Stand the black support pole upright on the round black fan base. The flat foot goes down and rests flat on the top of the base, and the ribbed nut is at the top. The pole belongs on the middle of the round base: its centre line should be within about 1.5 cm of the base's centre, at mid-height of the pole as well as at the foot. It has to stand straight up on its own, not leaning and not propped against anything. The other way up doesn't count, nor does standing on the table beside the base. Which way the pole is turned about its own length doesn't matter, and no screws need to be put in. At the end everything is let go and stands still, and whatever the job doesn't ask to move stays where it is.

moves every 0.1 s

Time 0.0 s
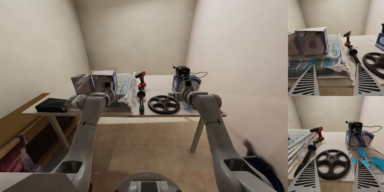C530 R562608439497541591600500503119e554592282 L447610438499541591600502500119e437592281 E500530

B505499494 E500498
B510499493
B514499491
B519498490
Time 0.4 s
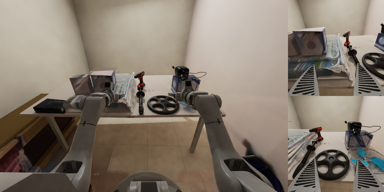C530 R563608439497541591600500503119e554592282 L447610439499541591600502500119e437592282 E500530

B521498490
B521497489
B522497489
B522497489
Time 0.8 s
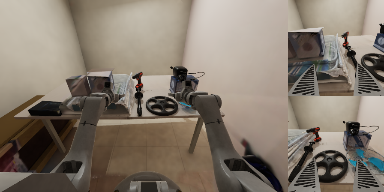C531 R561608443497541591600500503119e554592286 L446610442498541591600502501119e437592284 E500530

B522497489
B522497490
B521497490
B521497490
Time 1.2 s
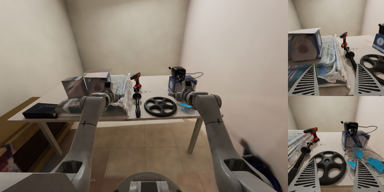C530 R563605444497541591600500503119e554589287 L447606443499541591600502500119e438589286 E500530

B521496489
B521496489
B522496489
B522497489
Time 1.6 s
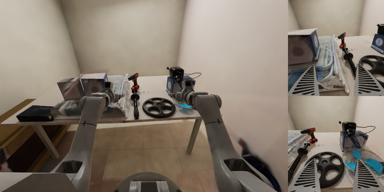C530 R562607441498541591600500502119e553591284 L446608441499541591600502500119e436591284 E500530

B522497489
B522497490
B522497490
B522497490
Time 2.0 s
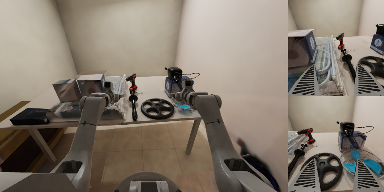C530 R564602443496541591600500504119e557586285 L448603441498541591600502501119e441586283 E500530

B522497489
B522496489
B521496489
B521496489
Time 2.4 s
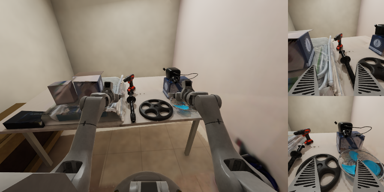C530 R562606445497541591600500503119e554590288 L446607444499541591600502501119e438590287 E500530

B521497490
B522497490
B522497490
B522497489
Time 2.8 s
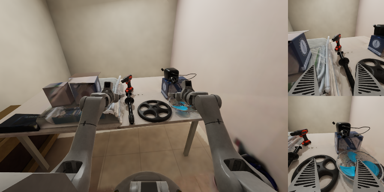C530 R565603446497541591600500503119e557586289 L450604446499541591600502500119e440587288 E500530

B522497489
B522497489
B522497489
B522497489
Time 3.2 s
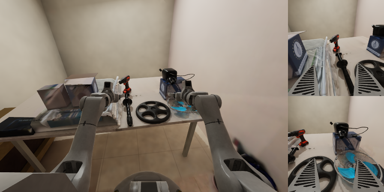C530 R565605444498541591600500502119e555589287 L449607444500541591600502500119e439589287 E500530

B522497490
B522497490
B522496490
B522496489
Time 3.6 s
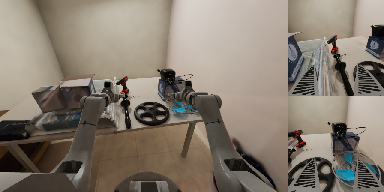C530 R562606443497541591600500503119e554590286 L447607443499541591600502500119e437590285 E500530

B522496489
B522497489
B521497489
B521497489
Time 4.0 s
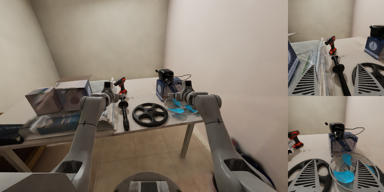C530 R562604444497541591600500503119e555588287 L446606443498541591600502501119e438588285 E500530

B521497490
B522497490
B522497489
B522497489
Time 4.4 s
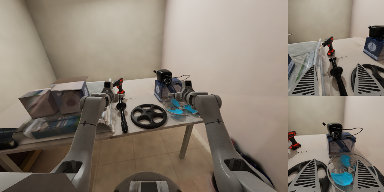C531 R563613441497541591600500503119e555597284 L447615440499541591600502500119e438597283 E500530

B522497489
B522497489
B522497489
B522497490
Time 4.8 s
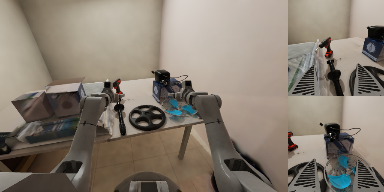C530 R563605449496541591600500504119e556588292 L447606447498541591600502501119e439589290 E500530

B522497490
B522497490
B522497489
B522497489
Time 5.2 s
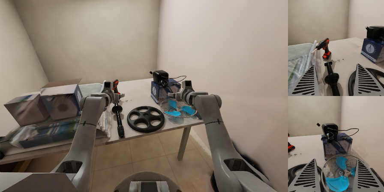C530 R563609443496541591600500504119e557592285 L447610441498541591600502502119e440593283 E500530

B517497492
B512498496
B507498498
hold
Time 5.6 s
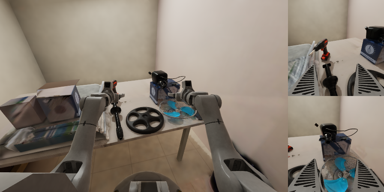C530 R562608441498541591600500502119e552591284 L446609442500541591600502499119e435592284 E500530

hold
hold
hold
L500513493496497497460
L499527487491494495460
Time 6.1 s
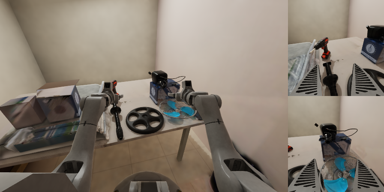C530 R562608441498541591600500502119e552591284 L445612440498544590600500502087e437592284 E500530

L501525488492494495460
L503524486493495495480
L502529481492495495488
L502529481492496496500
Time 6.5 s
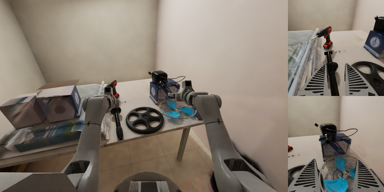C530 R562608441498541591600500502119e552591284 L445623434494554584599495510054e443593284 E500530

L503529482492496495500
L501532481491495495500
L503531482491496495500
L503530486490496495500
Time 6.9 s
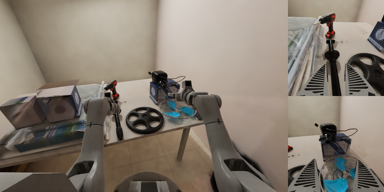C530 R562608441498541591600500502119e552591284 L444635427492564576598491518054e446593284 E500530

L502528490491495496500
L504524493492496496500e500495510
L503517495494498497500e494496507
L496513499495498499500
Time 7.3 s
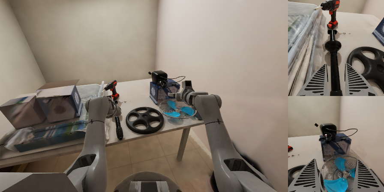C530 R562608441498541591600500502119e552591284 L445644425492572569597488523054e447591287 E500530

L497512502495498498500
L501511503495498498500
L503508503496499498500
L503506503497499498500e494494509
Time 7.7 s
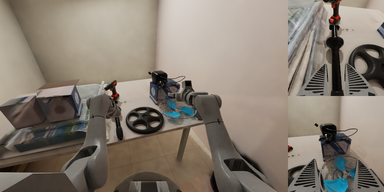C530 R562608441498541591600500502119e552591284 L445648426492576565596487526054e447588292 E500530

L501505502498499499500e492495507
L496505502498499500500
L497506502497499499500
L499505502497499499500
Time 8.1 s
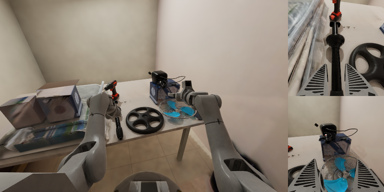C530 R562608441498541591600500502119e552591284 L444651426492578562595487528054e446586294 E500530

L500502502
hold
hold
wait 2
L499511509
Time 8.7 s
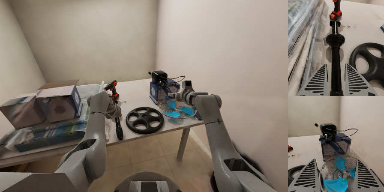C530 R562608441498541591600500502119e552591284 L444652427492579561595487529054e445585296 E500530

L498520516
L497521518
L497510512
L497508510
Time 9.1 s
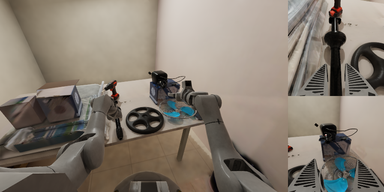C530 R562608441498541591600500502119e552591284 L444659433493579561595487529054e443581300 E500530

L497509510
L497510509
L497507508
L497505507
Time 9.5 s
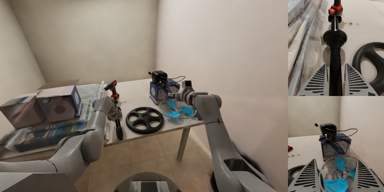C530 R562608441498541591600500502119e552591284 L444663435493579561595487529054e441578303 E500530

L497504506
L498504506
L498504505
L498503505
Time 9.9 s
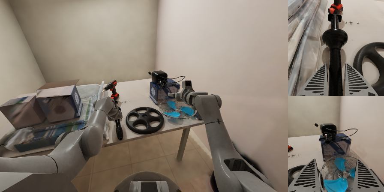C530 R562608441498541591600500502119e552591284 L444665437493579561595487529054e440576306 E500530

L498503505
L498501503501500501460
L498499502501500501460
L499499501500500500464e495499500
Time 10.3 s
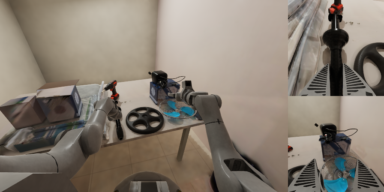C530 R562608441498541591600500502119e552591284 L443666438492579561595487529038e440575307 E500530

L499499501500500500464e495499500
L498499500500500500464
L498499500
hold
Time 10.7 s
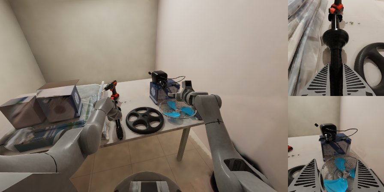C530 R562608441498541591600500502119e552591284 L443666438492579561595487529038e439574307 E500530

hold
hold
hold
hold
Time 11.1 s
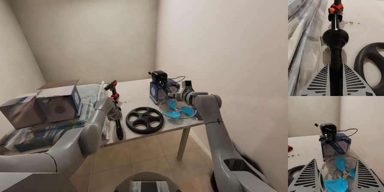C530 R562608441498541591600500502119e552591284 L443666438492579561595487529038e439574307 E500530

hold
L508486503500504504490
L516473505499508509490
L515473507499512512490
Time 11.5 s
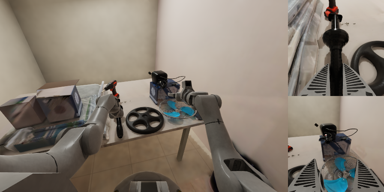C530 R562608441498541591600500502119e552591284 L447660439491579560598495521038e440573308 E500530

L511479506498514513490
L505482505498514514490
L502481506499513515490
L503482506499513515490
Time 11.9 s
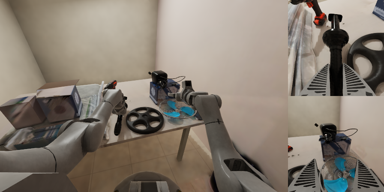C530 R562608441498541591600500502119e552591284 L451654440487579560599515501038e441568312 E500530

L504480506499513515490
L503480506498513515490
L503479507498513515490
L501478507499513516490
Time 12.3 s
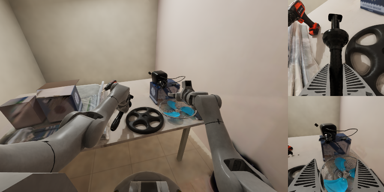C530 R562608441498541591600500502119e552591284 L455647442483577561592535481038e443562316 E500530

L501479507499513516490
L502478507499513515490
L502477508499512515490
L501476508499512516490
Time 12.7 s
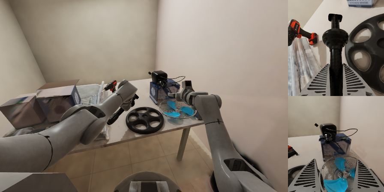C530 R562608441498541591600500502119e552591284 L458641443479575563577552463038e444557319 E500530

L503476508499513516490
L501476508499512516490
L502475509499512515490
L503474509499512515490
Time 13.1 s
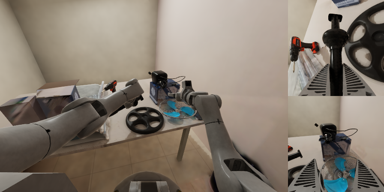C530 R562608441498541591600500502119e552591284 L462635444476572565556565448038e447550322 E500530

L502474509500512516490
L504473510500513516490
L505474509500513516490
L505473510500512515490
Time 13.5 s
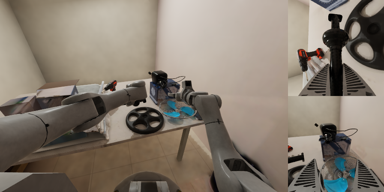C530 R562608441498541591600500502119e552591284 L465628445473569568530573438038e449544324 E500530

L507473510500513515490
L508473510500513516490
L508473510500513516490
L510473510500513515490
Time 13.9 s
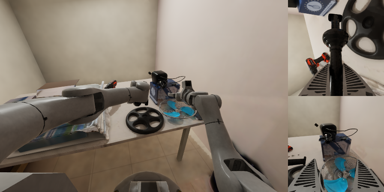C530 R562608441498541591600500502119e552591284 L469622447471565571501574433038e451539326 E500530

L511473510500513515490
L511474509500513516490
L512474509500513515490e502489502
L513475509499513515490e500489502
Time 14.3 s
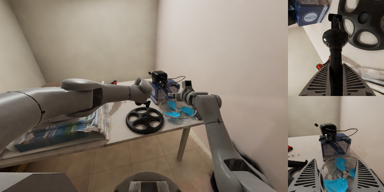C530 R562608441498541591600500502119e552591284 L474615448472560574473570433038e452533327 E500530

L512480506499513516490
L513481505499513516490
L516478506499514515490
L516478507499513515490
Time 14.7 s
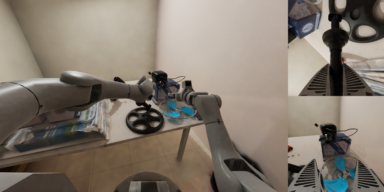C530 R562608441498541591600500502119e552591284 L479612449473558577447558438038e453529327 E500530

L515479506499513515490
L517481505499513515490
L518481505499514516490
L520483504499514516490
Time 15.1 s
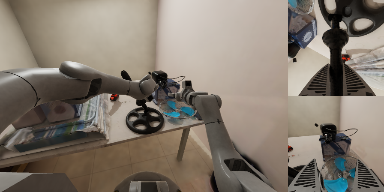C530 R562608441498541591600500502119e552591284 L484608449475555580425541448038e455523328 E500530

L521483503499514515490
L521485502499513515490
L520486502499513515490
L521488501498513514490
